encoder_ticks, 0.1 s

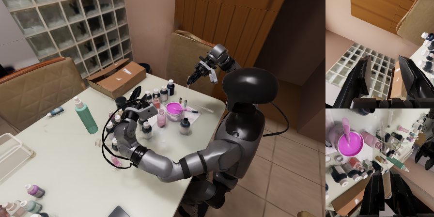R joints -72 -75 16 -3 20 -45 81, 258 -89 233, 34 67 -66, -10 72 69, 11. L joints -75 65 -48 40 -47 -60 -45, 358 113 267, 34 -92 20, -27 -30 -91, 42. Camera 22 442 654, 41 -57 -72, -81 -59 0
1228,1191,2226,2013,2274,1532,2973,11,1190,2784,1502,2506,1513,1365,1531,42

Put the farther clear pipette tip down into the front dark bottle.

1123,1231,2279,2011,2270,1492,3019,0,1190,2784,1502,2506,1513,1365,1531,42
